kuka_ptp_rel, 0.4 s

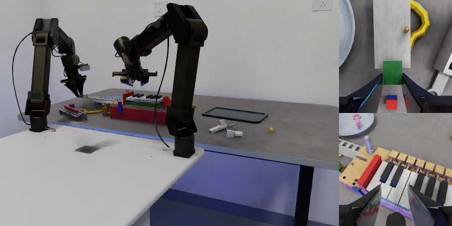R joints 67 81 57 -21 33 29, 246 3 166, 71 31 -63, 38 -92 -3, 34. L joints 23 113 92 -73 15 114, 346 399 78, 0 -29 -96, -100 2 -1, 24. Camera -817 -631 371, 88 40 -26, 41 -91 -1

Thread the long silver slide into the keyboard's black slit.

R: PTP_REL {A1 -2.49, A2 -4.95, A3 -1.69, A4 -10.19, A5 3.68, A6 10.06}
R: GRIP(33.3)
L: PTP_REL {A1 -5.19, A2 -2.97, A3 -4.17, A4 2.59, A5 0.39, A6 -5.35}
L: GRIP(20.3)
